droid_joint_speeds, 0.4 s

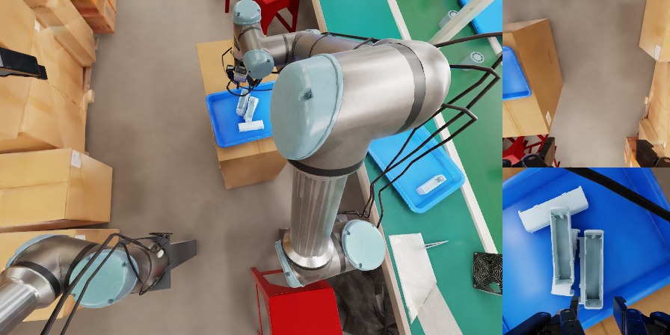R joints 98 -57 94 -127 -90 28, 616 -80 24, 0 0 -100, 33 94 0, 42. L joints 71 -127 112 -104 -82 -15, 375 359 424, 48 -1 -87, 3 100 1, 88. Camera 68 -3 764, 27 -9 -96, -11 -99 6

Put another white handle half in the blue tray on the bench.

[0.00, 0.07, 0.02, -0.10, 0.00, 0.00, 0.52, 0.00, 0.00, 0.00, 0.00, 0.00, 0.00, 0.00]
